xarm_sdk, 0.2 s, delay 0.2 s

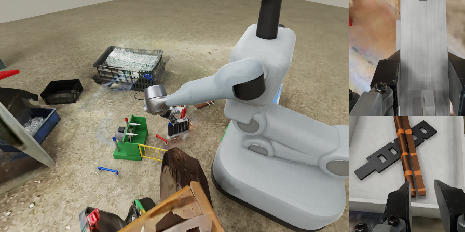R 443 -317 88, 73 17 -66, 24 -97 2, 20. L 372 -29 108, -37 -44 -82, -77 64 0, 29. Camera -36 773 1090, 34 -62 -71, -88 -48 0
right.set_servo_cartesian([443.3, -316.9, 88.5, 178.7, -48.3, 14.6])
right.set_gripper_position(168)
left.set_servo_cartesian([371.7, -29.2, 107.9, 179.9, -35.1, -129.5])
left.set_gripper_position(243)

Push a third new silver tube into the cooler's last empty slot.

right.set_servo_cartesian([419.5, -332.8, 83.6, 178.9, -49.2, 8.5])
right.set_gripper_position(167)
left.set_servo_cartesian([371.5, -29.3, 107.9, 179.9, -35.1, -129.5])
left.set_gripper_position(0)
